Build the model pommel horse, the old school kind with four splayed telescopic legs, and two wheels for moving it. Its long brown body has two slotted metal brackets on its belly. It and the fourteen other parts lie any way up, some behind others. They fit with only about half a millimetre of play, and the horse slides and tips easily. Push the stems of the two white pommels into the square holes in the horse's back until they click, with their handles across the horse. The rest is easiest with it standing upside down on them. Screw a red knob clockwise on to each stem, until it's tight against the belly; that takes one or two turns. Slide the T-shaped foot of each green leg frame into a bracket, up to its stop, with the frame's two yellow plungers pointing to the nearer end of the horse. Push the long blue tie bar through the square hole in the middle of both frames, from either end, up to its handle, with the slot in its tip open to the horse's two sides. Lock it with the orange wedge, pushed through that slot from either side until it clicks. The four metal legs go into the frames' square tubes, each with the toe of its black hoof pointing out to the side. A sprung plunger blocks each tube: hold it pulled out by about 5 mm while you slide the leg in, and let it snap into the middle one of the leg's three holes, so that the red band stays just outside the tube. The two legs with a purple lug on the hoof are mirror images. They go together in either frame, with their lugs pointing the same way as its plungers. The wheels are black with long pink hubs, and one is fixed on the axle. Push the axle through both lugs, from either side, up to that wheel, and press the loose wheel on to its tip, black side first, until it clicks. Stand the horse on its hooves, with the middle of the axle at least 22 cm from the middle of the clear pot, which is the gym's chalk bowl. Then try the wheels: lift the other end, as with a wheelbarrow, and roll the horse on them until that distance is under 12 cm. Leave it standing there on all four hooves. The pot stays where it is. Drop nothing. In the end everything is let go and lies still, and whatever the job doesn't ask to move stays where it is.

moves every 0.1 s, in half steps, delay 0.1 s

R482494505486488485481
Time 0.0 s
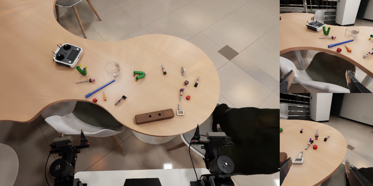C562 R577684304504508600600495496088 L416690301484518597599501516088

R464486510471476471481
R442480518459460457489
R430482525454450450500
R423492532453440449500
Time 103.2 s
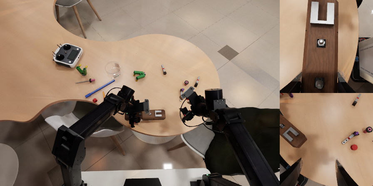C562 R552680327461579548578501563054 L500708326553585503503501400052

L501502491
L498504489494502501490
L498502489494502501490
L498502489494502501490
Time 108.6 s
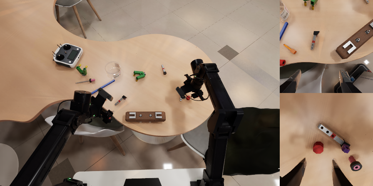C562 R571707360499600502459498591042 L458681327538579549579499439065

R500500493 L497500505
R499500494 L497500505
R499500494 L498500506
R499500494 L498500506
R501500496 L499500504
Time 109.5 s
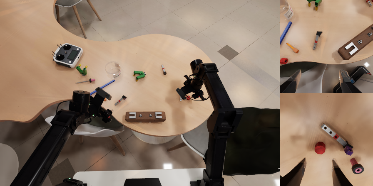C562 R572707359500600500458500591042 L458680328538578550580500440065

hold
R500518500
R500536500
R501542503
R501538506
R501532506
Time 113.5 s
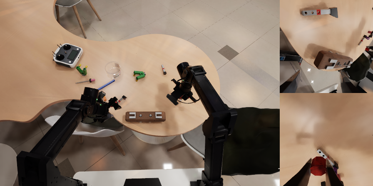C562 R549704352501600500433500574022 L469697328557580520562442553065

R364474458499440502490 L524518492434446472500
R365478447499438502490 L523518491435446475500
R369484437497438501490 L521518490434446477500
R375484427497438501490 L517514492439452480500
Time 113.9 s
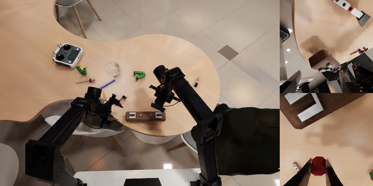C562 R526699344500600501412499547022 L472701327563577511534460585065

R379482422499438502490 L517512492445460482500
R394486421499444502490 L514506493456468487500
R406486424499450502490 L513506492462474489500
R443506452497468501490 L509502494468478490500
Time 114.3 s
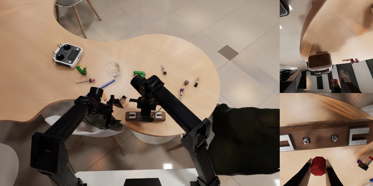C562 R504696330499600501401499512022 L474705327567574504509486599065

R472526474497482501490 L509502494472482491500
R495526494498492499490 L506498495482490495500
R498510503 L503496495491496496500
R498500503 L502494494495498497500
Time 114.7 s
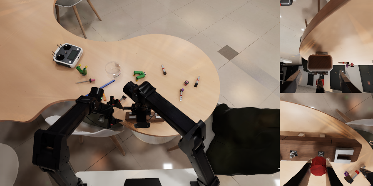C562 R499698325499600499400499500022 L475706327569572501499499600065

L502496494
L502496494
L502494494
L502496494
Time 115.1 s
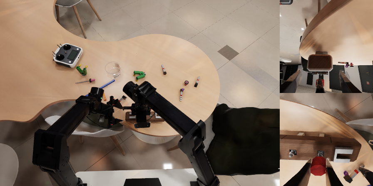C562 R498698325499600500400499500022 L475706327570572501499500600065

L501496496
L501498498
L501498498
hold
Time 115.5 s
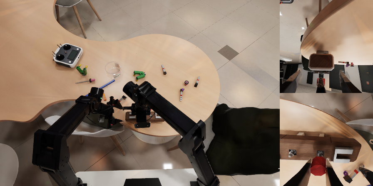C562 R498699325499600500400499499022 L476705326570571501499501600065

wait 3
L516512498
L530526499
L535530502
L527530506500498500500
L519524508
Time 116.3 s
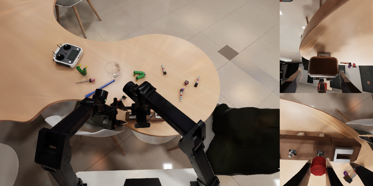C562 R499699325499600500400499499022 L481709325571570500499501600065

L513520506
L507514505
L502510504
L499508504
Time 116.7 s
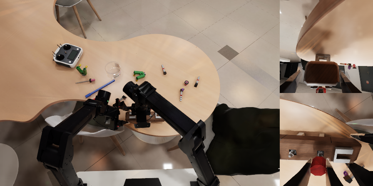C562 R499699325499600500400499499022 L483710326571570500498501600065

L498508503
L498508503
L498510503
L499506502
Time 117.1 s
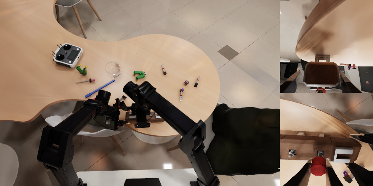C562 R499699325499600500400499499022 L483711326571571500498501600065

L499504502
hold
hold
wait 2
L500500500500498500476
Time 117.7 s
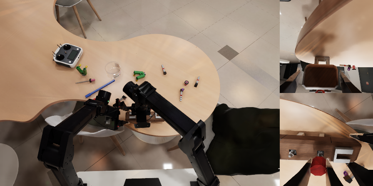C562 R499699325499600500400499499022 L483712326570571501498501600065

L500500500500498500476
L500500500499500502485
L500498500499500502490
L501498498500500500489
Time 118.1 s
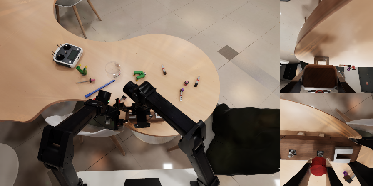C562 R499699325499600500400499499022 L483712326570571501498501600052

L500500500500500500489
hold
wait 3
R500504500
R501506503
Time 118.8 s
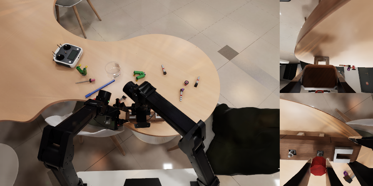C562 R499699325499600499400499499022 L483712326570571501498501600052

R501510503
R501512503
R500512500
R499510502
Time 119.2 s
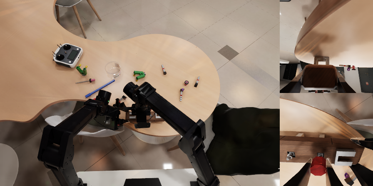C562 R499701325499600499400499500022 L483712326570571501498501600052

R499508502
R499508502
R500508500
R500508500
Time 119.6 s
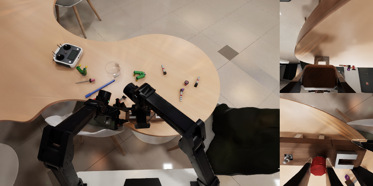C562 R499702325499600500400499500022 L483712326570571501498501600052

R500508500
R500508500
R500508500
R500508500
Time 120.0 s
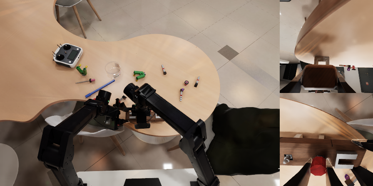C562 R498702325498600500400498499022 L483712326570571501498501600052

R500508500
R500508500
R500508500
R500506500
R500506500
R500506500
R500506500
R500506500
R500506500
R500506500
R500506500
R500506500
R500502500497548501490
R500500500496594499490
R500502500496626499490
R500502500497634498490
R500502500497636498490
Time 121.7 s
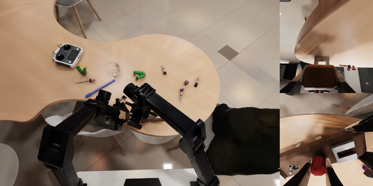C562 R499702325499600499420500560022 L483712326570571501498501600052

R499502502497636498490
R499502502498636499490
R501502503498638499490
R499502504499638497490
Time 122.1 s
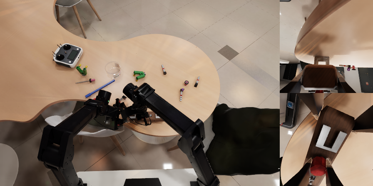C562 R498703324498600498489502599022 L483712326570571501498501600052

R501502503498638496490
R502502504497636498490
R503502502498636499490
R502502501498636499490
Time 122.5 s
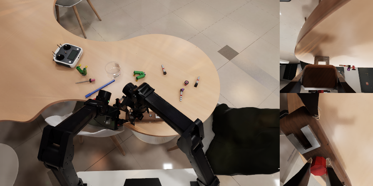C562 R498703325499600498558502581022 L483712326570571501498501600052

R502502501497638498490
R502502501497638498490
R500502500498638499490
R500502500498636499490
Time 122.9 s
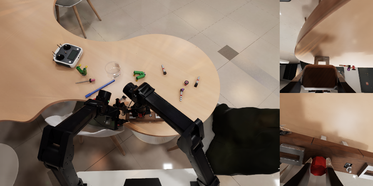C562 R498703325499600498600501501022 L483712326570571501498501600052

R502502501498636499490
R502502501497636501490
R500502500497638501490
R500502500497638498490
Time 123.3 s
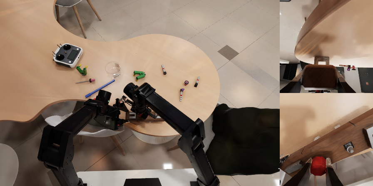C562 R498703325498600499569500427022 L483712326570571501498501600052

R502502501497638498490
R503502499497636498490
R503502499497636498490
R503502499497636498490
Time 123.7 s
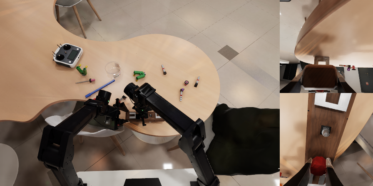C562 R498704325498600499493499400022 L483712326570571501498501600052

R500502500497636498490
R501502498498590499490
R501500498498542499490
R501500498499512497490
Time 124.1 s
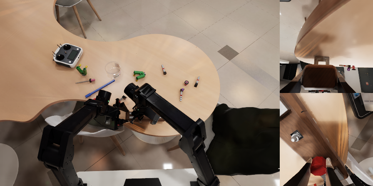C562 R498704326498600499440498420022 L483712326570571501498501600052

hold
R500500500500502500521
R500500500499500502521
R500496500499500502515
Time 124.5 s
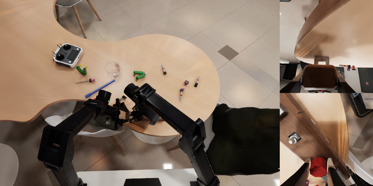C562 R498705325498600498439497421040 L483712326570571501498501600052

R501494503
R501494503
R500496500
hold
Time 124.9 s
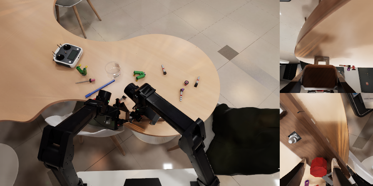C562 R498704326498600498438497421042 L483712326570571501498501600052

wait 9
R500496500502456501500
R501494498503412499500
R501496498503382499500
R501498498503374499500
R500500500503372499500
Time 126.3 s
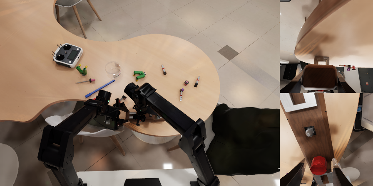C562 R498703325498600498495498400042 L483712326570571501498501600052

R500502500503372499500
R499504502503372499500
R499508502503372499500
R499508502503372499500
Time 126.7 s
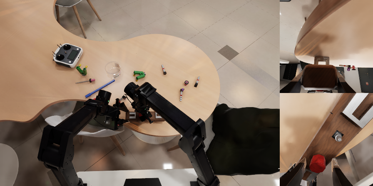C562 R498702325498600498567500426042 L483712326570571501498501600052

R499506502503372499500
R499506502503372499500
R499506502503372499500
R499508502503372499500
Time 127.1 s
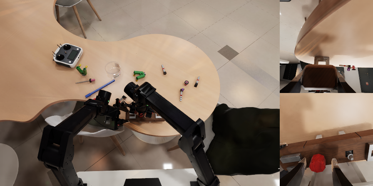C562 R498702324498600498600502494042 L483712326570571501498501600052

R499508502503370499500
R499506502503370499500
R499506502504372501500
R499506502504372501500
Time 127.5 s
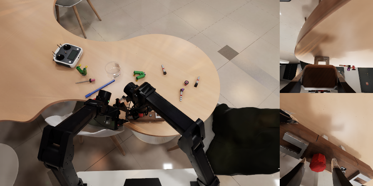C562 R499703324499600497574503567042 L483712326570571501498501600052

R496504502504372501500
R495500504503372502500
R495498504503372502500
R496500502503372502500
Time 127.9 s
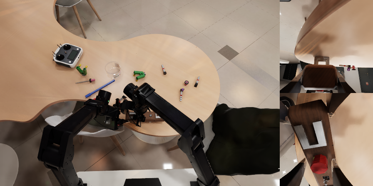C562 R499703324500600498506502600042 L483712326570571501498501600052

R496500502503370502500
R496500502503370502500
R496498502505372503500
R497500501503372502500
